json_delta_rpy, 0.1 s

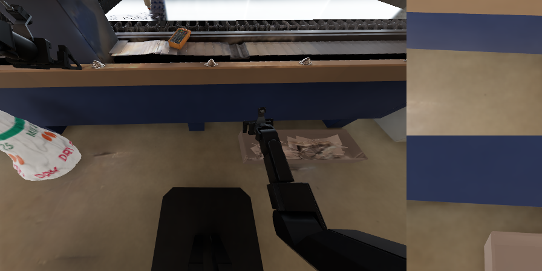R 604 -258 -220, 84 -6 -53, 2 -99 14, 99. L 627 523 69, 58 12 -80, 10 -99 -8, 99. Base. Camera 218 24 295, 50 0 -87, 0 -100 0

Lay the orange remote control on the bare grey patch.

{"left": {"grip": 1.00}, "base": {"forward": 5.0, "left": 1.4, "turn_left": -0.5}}
